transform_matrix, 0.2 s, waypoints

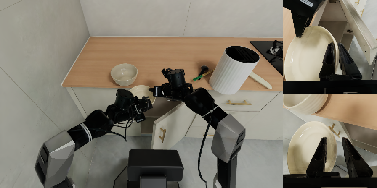R 411 -32 253, 63 59 -51, 40 -80 -44, 32. L 319 -6 235, 55 -69 -47, -81 -32 -49, 11. Camera -64 20 753, 66 1 -75, 0 -100 -1
right matrix: 0.666 0.400 0.630 0.411 -0.074 -0.805 0.589 -0.032 0.743 -0.439 -0.506 0.253; gripper: 0.032
left matrix: -0.186 -0.811 0.555 0.319 -0.649 -0.323 -0.689 -0.006 0.738 -0.488 -0.466 0.235; gripper: 0.011

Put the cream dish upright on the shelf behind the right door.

right matrix: 0.676 0.401 0.618 0.411 -0.064 -0.804 0.591 -0.032 0.734 -0.440 -0.518 0.252
left matrix: -0.203 -0.806 0.555 0.318 -0.635 -0.323 -0.701 -0.007 0.745 -0.495 -0.447 0.238; gripper: 0.000
